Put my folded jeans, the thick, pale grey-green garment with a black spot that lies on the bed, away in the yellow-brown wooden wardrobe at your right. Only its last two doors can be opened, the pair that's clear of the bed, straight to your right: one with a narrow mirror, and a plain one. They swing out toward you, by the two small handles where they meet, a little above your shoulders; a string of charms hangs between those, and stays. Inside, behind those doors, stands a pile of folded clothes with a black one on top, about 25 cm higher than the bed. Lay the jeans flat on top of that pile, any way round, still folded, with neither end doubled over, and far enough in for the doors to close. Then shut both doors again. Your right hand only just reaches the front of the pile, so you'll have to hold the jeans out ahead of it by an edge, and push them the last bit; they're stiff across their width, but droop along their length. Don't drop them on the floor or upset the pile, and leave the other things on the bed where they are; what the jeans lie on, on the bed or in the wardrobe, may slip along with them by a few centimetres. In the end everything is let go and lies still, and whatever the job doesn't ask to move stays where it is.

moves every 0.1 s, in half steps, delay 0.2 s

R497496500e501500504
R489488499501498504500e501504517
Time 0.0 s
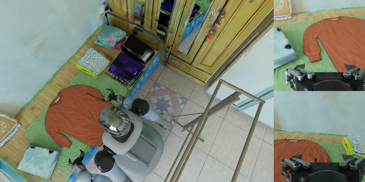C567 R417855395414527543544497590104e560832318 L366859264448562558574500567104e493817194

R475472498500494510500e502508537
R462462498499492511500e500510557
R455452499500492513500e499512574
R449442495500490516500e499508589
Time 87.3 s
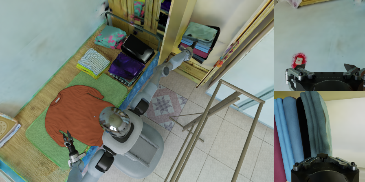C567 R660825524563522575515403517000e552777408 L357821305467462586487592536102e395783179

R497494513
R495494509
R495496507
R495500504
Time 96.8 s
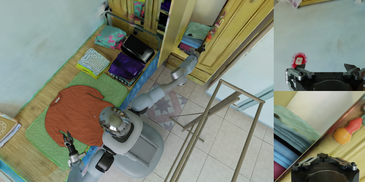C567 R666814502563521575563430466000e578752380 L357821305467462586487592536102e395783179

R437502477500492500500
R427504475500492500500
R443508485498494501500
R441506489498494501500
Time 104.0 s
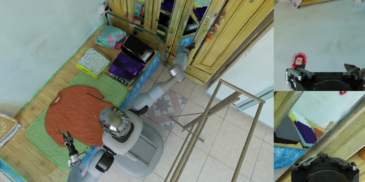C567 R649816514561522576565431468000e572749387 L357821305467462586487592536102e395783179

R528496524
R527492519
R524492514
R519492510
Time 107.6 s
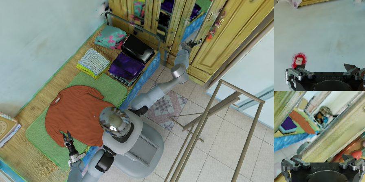C567 R646800509562522575564431467102e574737378 L357821305467462586487592536102e395783179

done
